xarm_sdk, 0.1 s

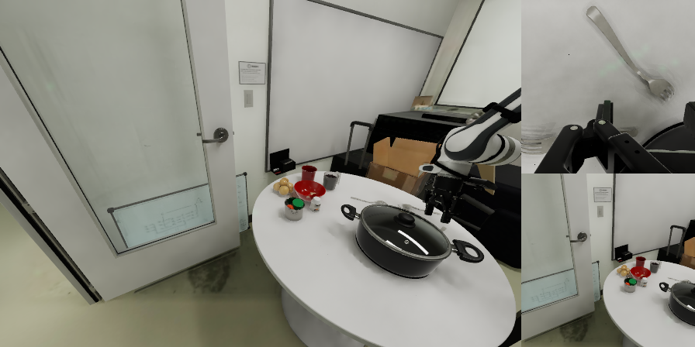R 439 -210 76, -18 29 -94, -68 66 33, 70. Camera 410 657 537, 72 -51 -47, -57 -82 1
arm.set_servo_cartesian([439.0, -210.4, 75.8, 160.5, 4.3, -135.8])
arm.set_gripper_position(661)

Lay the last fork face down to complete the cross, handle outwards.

arm.set_servo_cartesian([425.8, -197.0, 98.9, 162.0, 3.9, -149.6])
arm.set_gripper_position(666)
